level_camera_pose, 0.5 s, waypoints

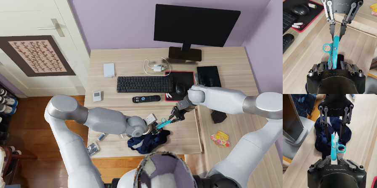R 160 1166 408, -39 91 -15, -43 -3 90, 18. L 93 1187 380, 46 85 27, 50 0 -87, 44. Camera 1314, -1 89 46, 100 1 0
R540791352461591485457497590018 L523797345546585527550500413044

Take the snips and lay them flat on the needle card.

R550790353458590487462496593003 L515791342544586526551500414083
